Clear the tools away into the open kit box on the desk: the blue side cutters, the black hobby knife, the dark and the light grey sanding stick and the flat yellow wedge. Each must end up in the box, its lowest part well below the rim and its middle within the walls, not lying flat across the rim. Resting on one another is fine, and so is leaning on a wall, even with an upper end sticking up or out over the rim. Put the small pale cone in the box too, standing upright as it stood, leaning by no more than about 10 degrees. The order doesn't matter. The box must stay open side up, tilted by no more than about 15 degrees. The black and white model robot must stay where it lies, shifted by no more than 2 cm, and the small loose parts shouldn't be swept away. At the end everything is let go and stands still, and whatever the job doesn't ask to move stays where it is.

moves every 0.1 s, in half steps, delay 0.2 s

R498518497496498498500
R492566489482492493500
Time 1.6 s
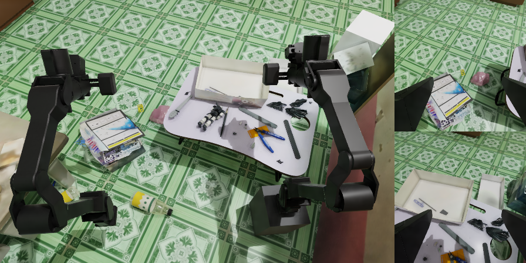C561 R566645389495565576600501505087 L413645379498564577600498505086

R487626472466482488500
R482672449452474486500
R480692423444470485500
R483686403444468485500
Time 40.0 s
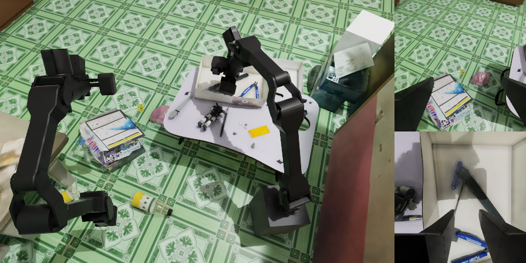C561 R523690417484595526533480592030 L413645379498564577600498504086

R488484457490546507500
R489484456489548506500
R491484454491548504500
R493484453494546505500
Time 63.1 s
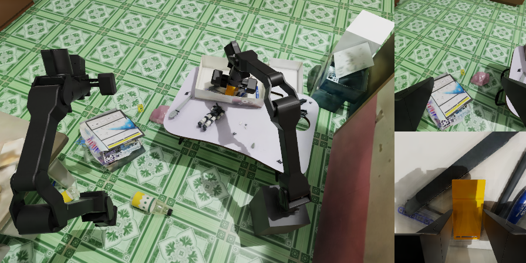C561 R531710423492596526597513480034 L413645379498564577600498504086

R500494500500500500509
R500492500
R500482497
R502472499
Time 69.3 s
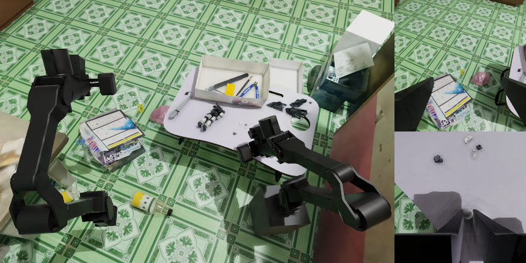C561 R550712355481586547593500537009 L413645379498564577600498504086

hold
R500496500
R500490500
R500480500
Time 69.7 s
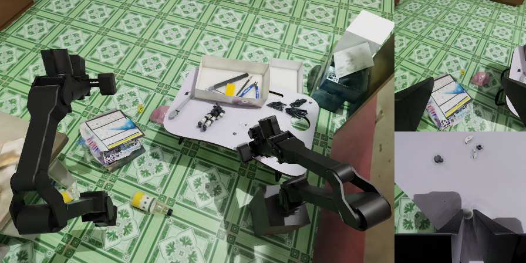C561 R550712355482586547593500537009 L413645379498564577600498504086

R498470501
R500468500
R500468500
R500470500
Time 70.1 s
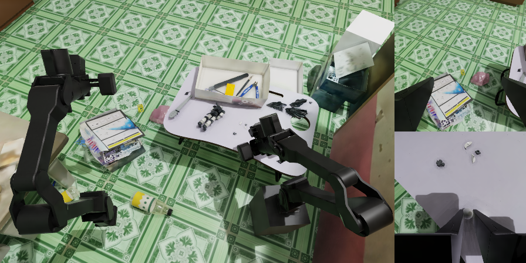C561 R550707355482586547593500537009 L413645379498564577600498504086

R500470503
R498480501
R500492503
hold
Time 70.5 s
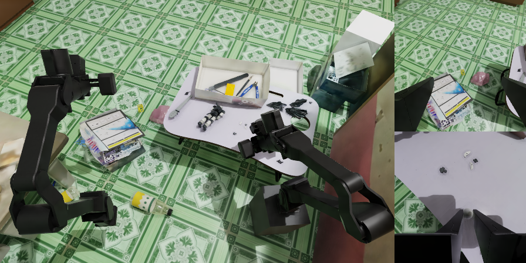C561 R550702355482586547593500537009 L413645379498564577600498504086

hold
hold
hold
R498496501
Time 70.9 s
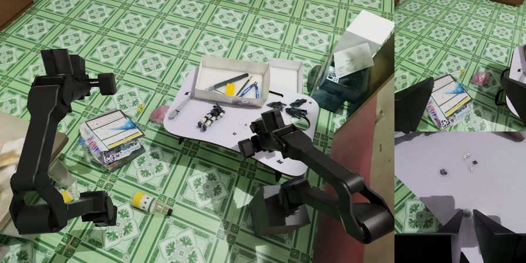C561 R550702355482586547593500537009 L413645379498564577600498504086

R496490511
R492480523
R489472536
R486464548501500502500
R483458560504502502500
R477456569
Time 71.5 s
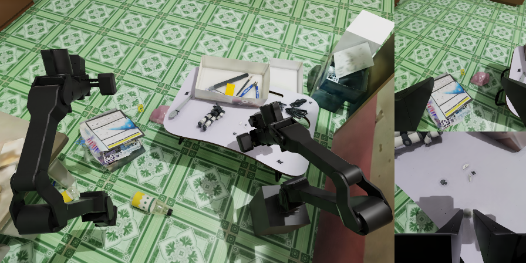C561 R548697361482586548593500536009 L413645379498564577600498504086

R475454581503502500500
R474456589501504502500
R473458597
R472464603503502500500
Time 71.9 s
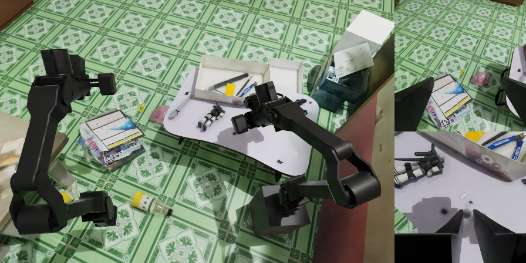C561 R543689377481585549594500535009 L413645379498564577600498504086

R471470609506502501500
R472478610504504502500
R473488612
R475496611503504500500
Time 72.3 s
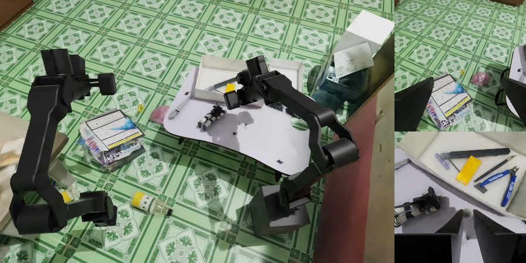C561 R537683398482584551594500533009 L413645379498564577600498504086

R477504609
R479512606503502500500
R480518600503502500500
R484524592503504500500
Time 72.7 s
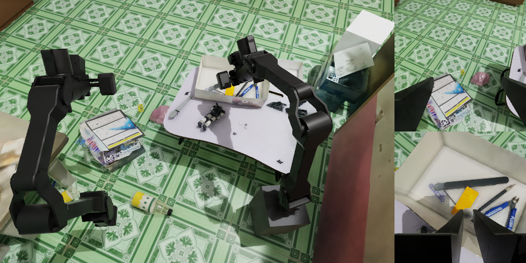C561 R532685423483583552595500531009 L413645379498564577600498504086

R486528582
R490532574503502500500
R492532566
R492530556503502500500
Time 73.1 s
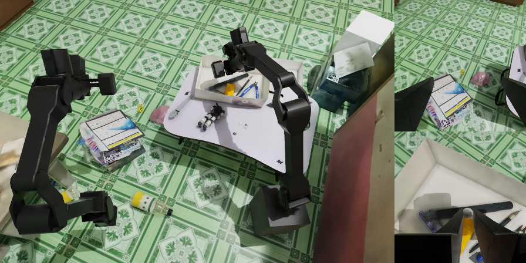C561 R529692438484583554596500529009 L413645379498564577600498504086

R493526545
R495524534
R499518526
R501508514501502502500
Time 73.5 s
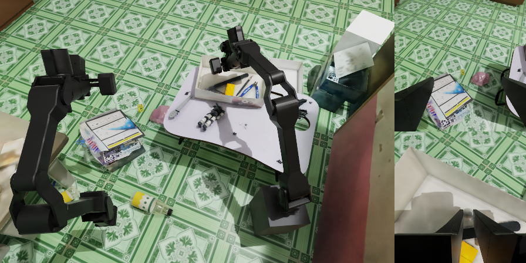C561 R528698447484582554596500528009 L413645379498564577600498504086

R499504506
hold
hold
hold
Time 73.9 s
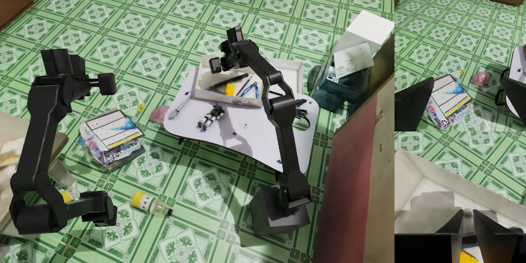C561 R528699448484582555596500527009 L413645379498564577600498504086

hold
R501520502496500498500
R501556502489500496500
R500568500486500495500
R499538498492500499500
R500506500
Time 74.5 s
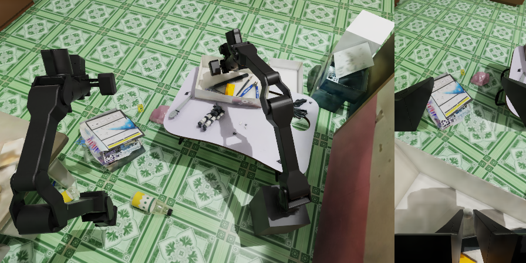C561 R528708448486586550596500527009 L413645379498564577600498504086

R497492502
R498496501
hold
hold
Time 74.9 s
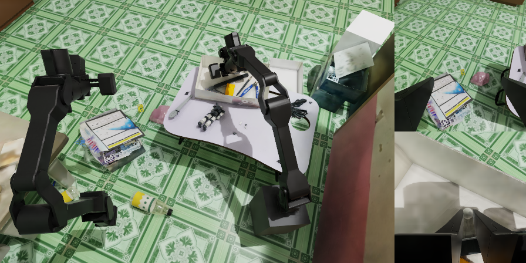C561 R528708448486586549596500527009 L413645379498564577600498504086

hold
R498504501
R501510502
R500512500
R500514500
R500510500
R500506500
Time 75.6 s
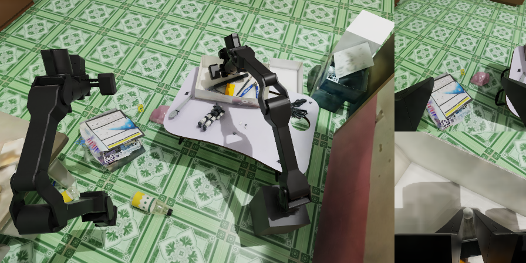C561 R528710448486586549596500527009 L413645379498564577600498504086

R500504500500500500517
R500502500500500500517
R500502500500500500512
hold
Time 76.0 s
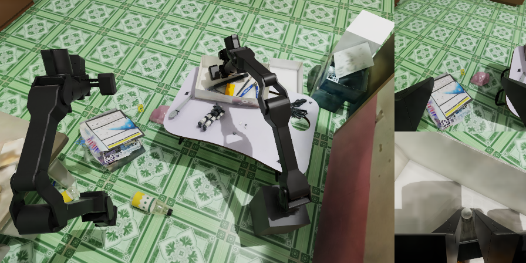C561 R528711448486586549596500527029 L413645379498564577600498504086

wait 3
R500494500
R500490500
R500480500
R500474500
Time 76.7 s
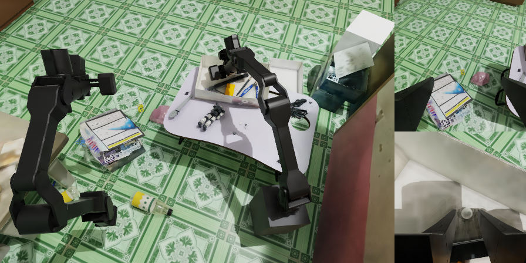C561 R528710448486586549596500527026 L413645379498564577600498504086

R500472500503500500500
R500472500506500501500
R500474500507500502500
R500476500507500502500
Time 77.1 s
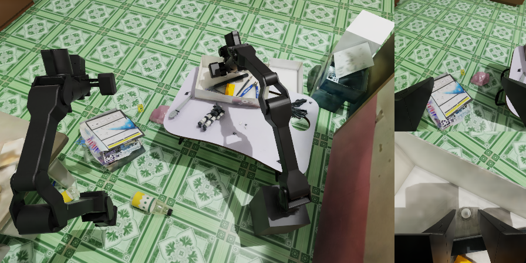C561 R528706448486585550596500527026 L413645379498564577600498504086

R500474500507500502500
R500474500507500502500
R501484502
R501494502
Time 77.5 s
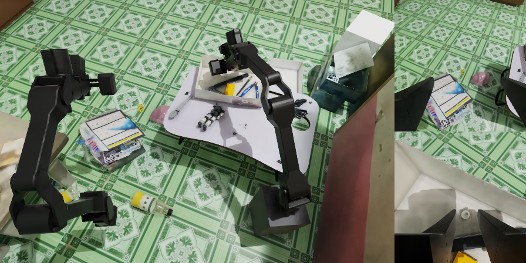C561 R528701448484583554596500527026 L413645379498564577600498504086

hold
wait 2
R502488489
R512454459496500498500
R523422421492500496500
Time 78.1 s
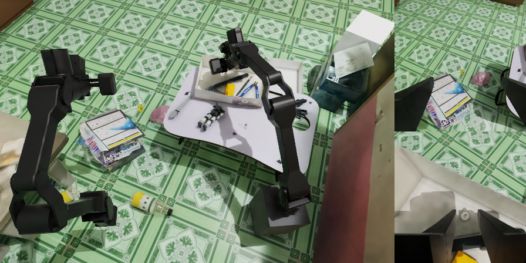C561 R528698446484583554596500527026 L413645379498564577600498504086

R535402392490500497500
R537408378490500497500
R534430388490500497500
R523458423493500498500
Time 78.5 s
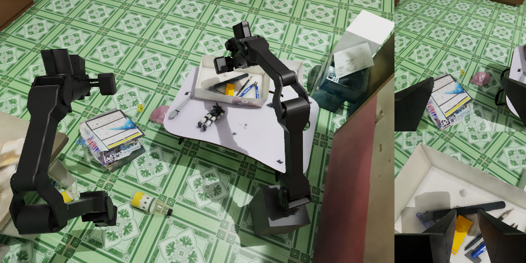C561 R534681428486585550596500527026 L413645379498564577600498504086

R509484466
R502498493
hold
hold
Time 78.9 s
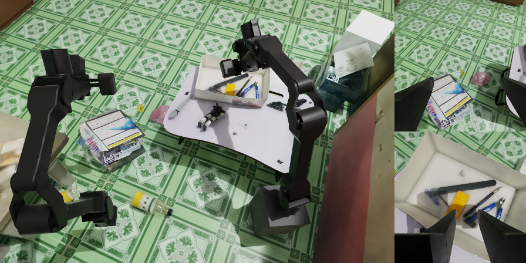C561 R537676419487587548596500527026 L413645379498564577600498504086

hold
hold
hold
hold
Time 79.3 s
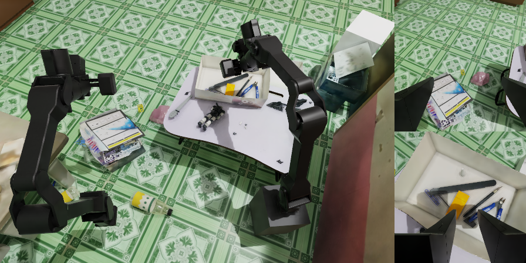C561 R537676419487587548596500527026 L413645379498564577600498504086

hold
hold
hold
hold
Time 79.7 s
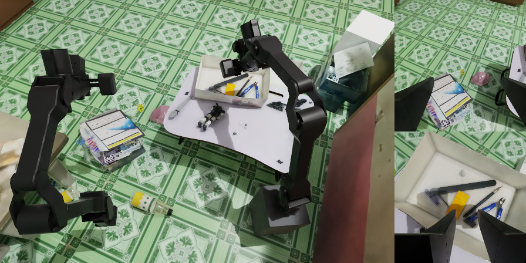C561 R537676419487587548596500527026 L413645379498564577600498504086

hold
hold
hold
hold
